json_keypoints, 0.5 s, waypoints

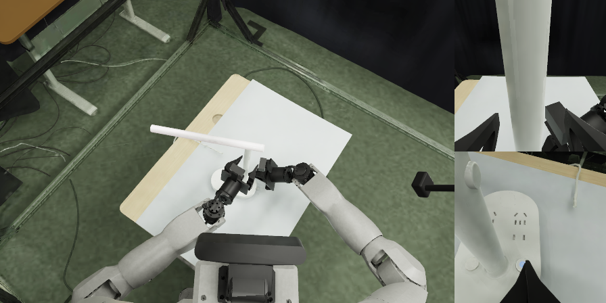R 555 -43 60, 15 87 -48, 99 -16 2, 0. L 531 -24 223, 85 -51 -11, -51 -86 -1, 59. Camera 27 35 1374, 43 1 -90, 4 -100 1
{"right": {"points": [537.1, -146.7, 117.5, 545.6, -41.1, 60.1, 565.3, -44.4, 60.5]}, "left": {"points": [428.9, 36.6, 235.9, 511.2, -58.3, 222.4, 551.7, 9.8, 223.0]}}

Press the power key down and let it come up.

{"right": {"points": [535.8, -143.1, 117.4, 543.5, -37.4, 60.2, 563.2, -40.7, 60.3]}, "left": {"points": [426.4, 38.1, 235.7, 508.5, -57.2, 222.2, 549.4, 11.6, 222.8]}}
